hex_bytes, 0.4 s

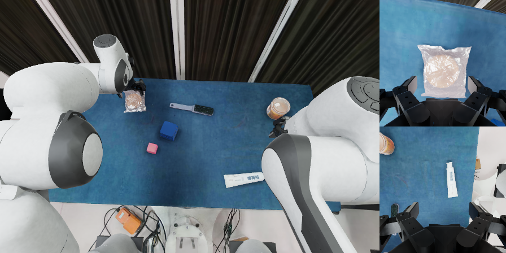R 253 561 144, 0 100 1, -1 1 -100, 85. L -253 817 471, 0 100 0, 99 0 13, 85. Camera 883, 2 93 36, 100 -2 0

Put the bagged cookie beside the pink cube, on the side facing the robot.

800800800800800800005844814912800800800006
